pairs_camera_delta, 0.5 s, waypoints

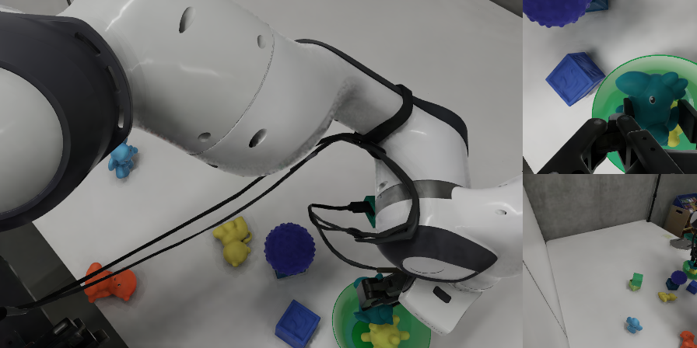R 178 192 727, -27 48 84, 95 -2 31, 45. Camera 831, 0 -54 -84

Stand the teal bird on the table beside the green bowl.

position x=-11 y=-4 z=-13 rotation rx=-0.2 ry=+0.1 rz=+0.5 grip=-40
